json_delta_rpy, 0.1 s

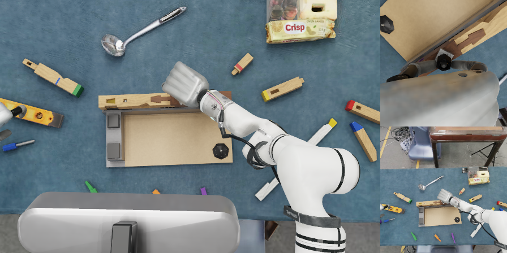R 466 -25 126, 1 -1 -100, 53 85 0, 24, tips 4 98 117, -9 121 146, -17 78 93, -35 75 87, -51 83 81. L 373 368 213, -1 -28 -96, 75 -64 18, 39, tips -1 87 124, 19 122 151, 18 80 75, 34 84 73, 51 87 68. Camera 226 -42 1136, 15 0 -99, 0 -100 0

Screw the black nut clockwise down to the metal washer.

{"right": {"position": {"x": 0.6, "y": 0.0, "z": 0.0}, "rotation": {"roll": 0.0, "pitch": -0.1, "yaw": -2.9}, "grip": 0.00}, "left": {"grip": 0.42}}
